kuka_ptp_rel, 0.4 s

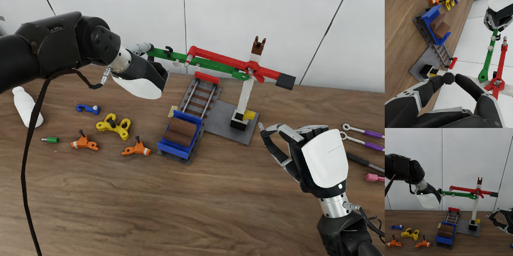R joints -13 -43 26 -16 -35 1 -21, 450 -165 212, 58 61 -54, 43 33 84, 15, tips -7 139 176, -5 174 171, -12 129 110, -34 125 105, -51 127 109. L joints -106 28 -132 32 112 -1 44, 636 107 227, 99 -6 -14, -14 0 -99, 13, tips 50 141 167, 47 174 162, 41 132 105, 62 128 97, 78 128 96. Camera 170 -50 759, 46 6 -88, 12 -99 -1

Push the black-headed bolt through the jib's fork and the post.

R: GRIP(0.0)
L: PTP_REL {A1 1.38, A2 -1.22, A3 0.21, A4 4.74, A5 1.07, A6 3.27, A7 3.04}
L: GRIP(0.0)
